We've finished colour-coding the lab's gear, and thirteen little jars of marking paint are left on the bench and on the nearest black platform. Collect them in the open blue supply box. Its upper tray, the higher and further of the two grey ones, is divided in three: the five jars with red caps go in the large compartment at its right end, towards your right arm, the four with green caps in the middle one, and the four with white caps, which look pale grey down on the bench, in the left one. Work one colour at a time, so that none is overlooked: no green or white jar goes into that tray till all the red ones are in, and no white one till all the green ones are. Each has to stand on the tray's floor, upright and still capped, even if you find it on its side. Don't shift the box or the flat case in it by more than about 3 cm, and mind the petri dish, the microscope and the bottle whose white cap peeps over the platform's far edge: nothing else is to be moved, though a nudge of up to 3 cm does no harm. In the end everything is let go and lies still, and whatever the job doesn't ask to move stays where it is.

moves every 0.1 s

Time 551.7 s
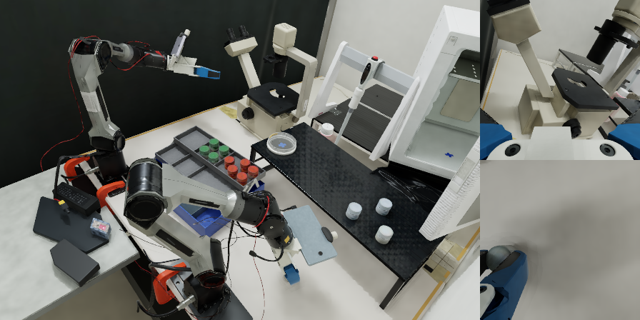C542 R551706366538591513532500405030 L494656540597516519524459412059

R506485501501500493490
R501474517502494494490
R495463532502487495490
R488464539502483498490
R485469537502484499490
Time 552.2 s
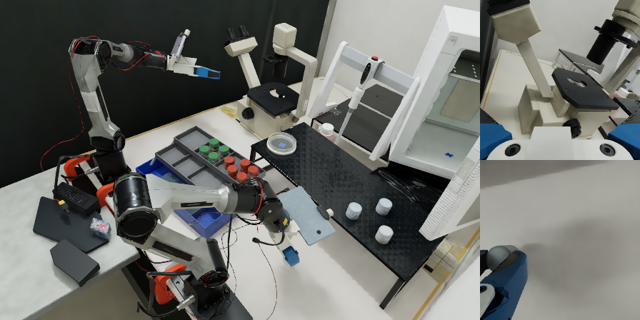C542 R549697376539590521545501411030 L494656540597516519524459412059

R483474534502485500490
R481476533502485501490
R481476534502485500490
R481475534502485500490
R480476534502485500490
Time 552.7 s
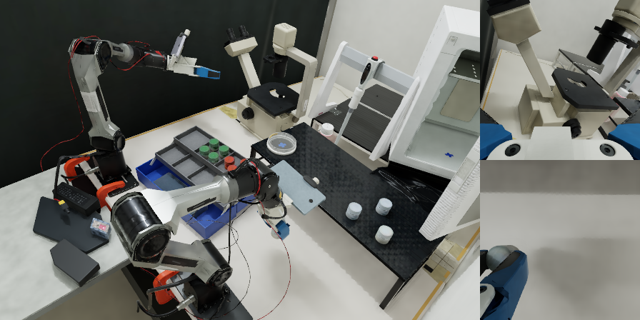C542 R542689389532590530563504422030 L494656540597516519524459412059

R480477534502485501490
R480478533502486501490
R479479533501486501490
R478479533501486501490
R478479532501486501490
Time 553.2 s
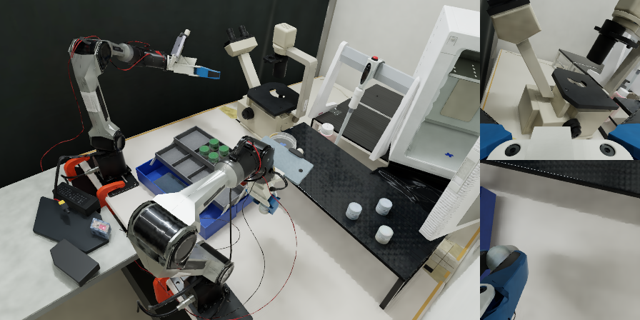C542 R532680404521590538580507440030 L494656540597516519524459412059

R478479532501486500490
R477479532501487500490
R477479532501487500490
R476481532501487500490
R476482533501487500490
